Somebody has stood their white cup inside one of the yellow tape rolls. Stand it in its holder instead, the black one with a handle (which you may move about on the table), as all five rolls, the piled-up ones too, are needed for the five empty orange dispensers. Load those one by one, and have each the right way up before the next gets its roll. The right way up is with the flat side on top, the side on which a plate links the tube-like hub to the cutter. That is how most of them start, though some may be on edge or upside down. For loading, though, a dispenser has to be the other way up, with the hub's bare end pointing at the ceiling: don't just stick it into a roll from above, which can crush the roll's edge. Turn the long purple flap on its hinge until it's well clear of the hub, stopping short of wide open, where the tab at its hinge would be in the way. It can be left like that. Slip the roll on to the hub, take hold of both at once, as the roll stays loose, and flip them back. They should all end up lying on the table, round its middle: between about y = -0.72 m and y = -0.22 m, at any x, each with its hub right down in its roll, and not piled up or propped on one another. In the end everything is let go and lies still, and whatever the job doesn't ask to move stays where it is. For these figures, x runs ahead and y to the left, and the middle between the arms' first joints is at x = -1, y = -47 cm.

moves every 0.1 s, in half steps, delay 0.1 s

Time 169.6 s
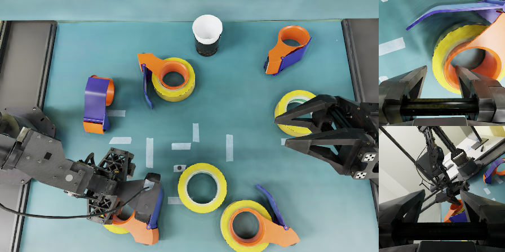C574 R529596273400499503502564577054 L454660257508600498472500404052

L525418544500520500510
L528438564500524500500
L525456563501522502500
L523466568501524502500
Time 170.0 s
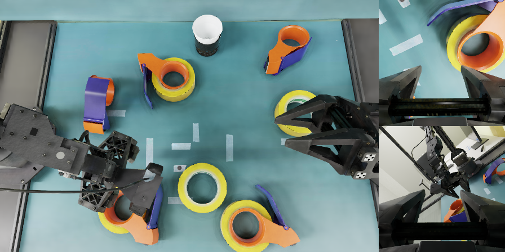C574 R529596273400499503502564577054 L456650265506600497460500408062

L522470573501530502500
L521476565500524500500
L516478567498524501500
L513480572496530501500
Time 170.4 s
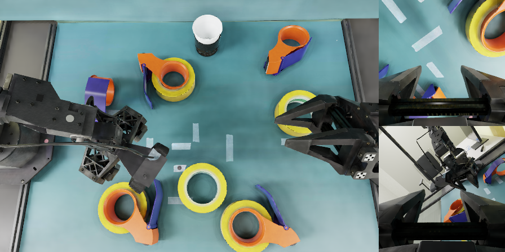C574 R529596273400499503502564577054 L458647277502600497444499417062

L512482562496524501500
L507484568495524504500
L503486573493530505500
L503490563494522502500
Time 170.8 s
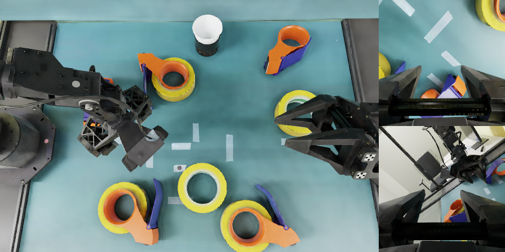C574 R529596273400499503502564577054 L458644289498600494426494433062

L500490566492522501500
L497488569490530502500
L498490558492522501500
L493492562492522501500
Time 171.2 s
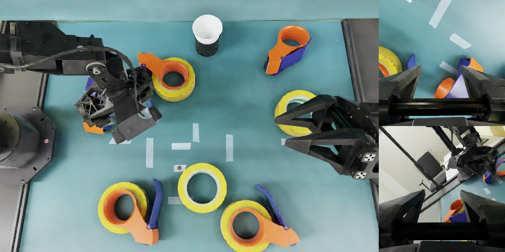C574 R529596273400499503502564577054 L456643300495599490417491445062

L490492565489530500500
L492492554491522499500
L486494560489522498500
L481494564485530499500
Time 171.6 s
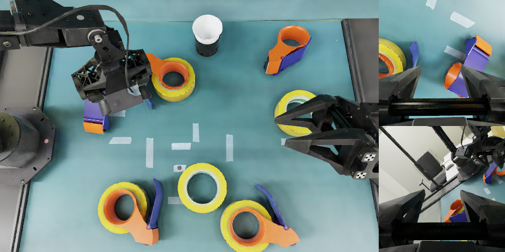C574 R529596273400499503502564577054 L453643310492599485408487463062

L485494552489520498500
L482496556486520497500
L477498559483530493500
L481496547488520496500
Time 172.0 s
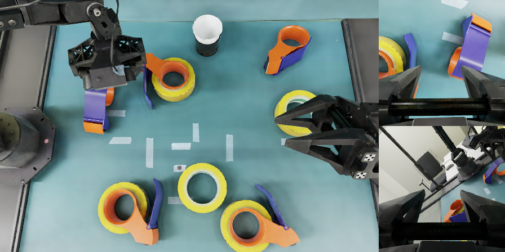C574 R529596273400499503502564577054 L450643319490597479403486479062

L476496551485518495500
L471496555481528490500
L462502560479530489500
L461504557481524488500
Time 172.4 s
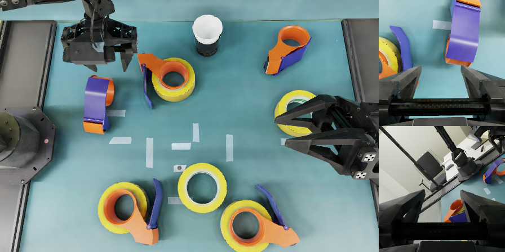C574 R529596273400499503502564577054 L443643330490595470401490500062

L471502543485520488500
L478510527488514491500
L485516516491510493500
L489516510491508493500
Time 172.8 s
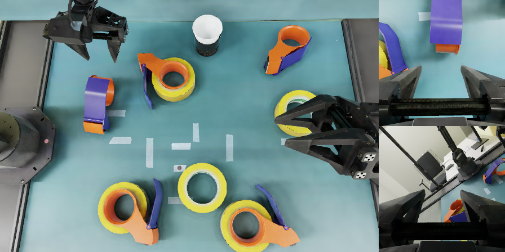C574 R529596273400499503502564577054 L438645335492593464401496512062

L488518507492506495500
L487516505494504496500
L490512502
L492512496
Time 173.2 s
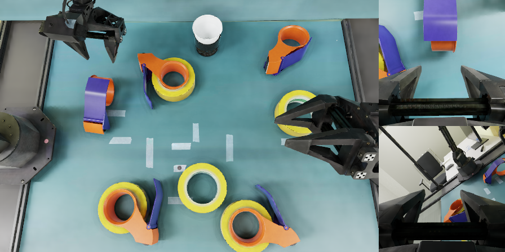C574 R529596273400499503502564577054 L437647336493592462401499516062

L495516493
L497518492
L498514494
L498508494
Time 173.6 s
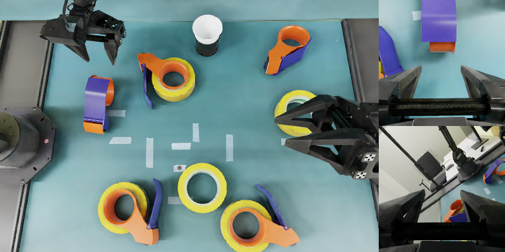C574 R529596273400499503502564577054 L436649336493592462401499515062

L499504496
L499502496
L499502496
hold
L497520486497502497500
L496540476498504494500
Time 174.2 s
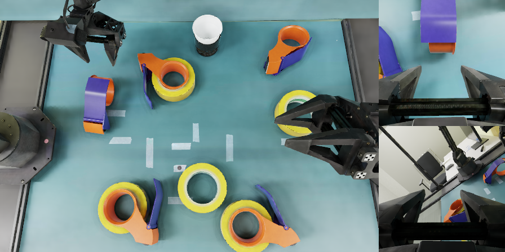C574 R529596273400499503502564577054 L436650335493592462401499516062

L494550472
L494550472501502496500
L497544474
L498542477
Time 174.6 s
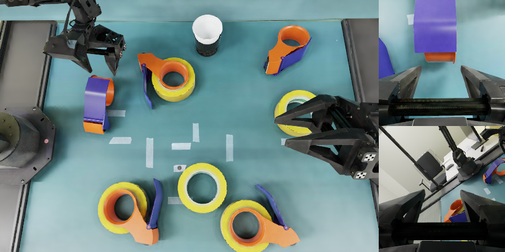C574 R529596273400499503502564577054 L435658332496593463401502517062

L500534481
L500528483
L500516487498500501460
L502508493498500501460
